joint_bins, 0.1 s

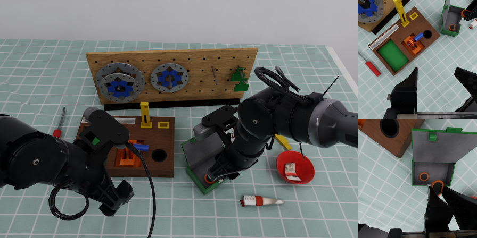R joints 36 102 -67 1 50 -2, 294 -90 61, 12 8 -99, 59 -81 0, 26. L joints -35 72 -45 -4 43 12, 235 144 124, 30 -24 -92, -65 -76 -1, 87. Camera 34 32 551, 63 -2 -78, 0 -100 3

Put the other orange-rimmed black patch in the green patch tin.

127 130 126 128 128 127 0 128 128 128 128 128 128 225
